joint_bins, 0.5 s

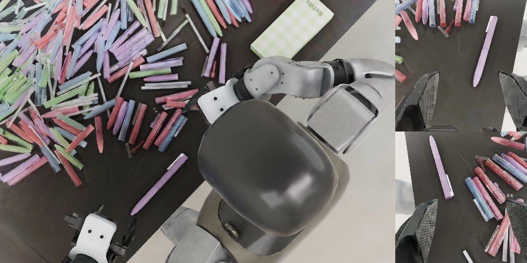R joints -3 -42 19 -58 14 57 40, 158 -20 84, 23 77 -59, 97 -26 4, 63. L joints 33 55 28 -27 -25 9 -71, 145 186 81, 28 -73 -63, -93 -37 1, 57. Camera 38 99 1057, 12 -11 -99, -70 -71 0

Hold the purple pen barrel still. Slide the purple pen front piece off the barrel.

87 146 170 137 123 156 121 174 113 135 106 134 136 120 126 175
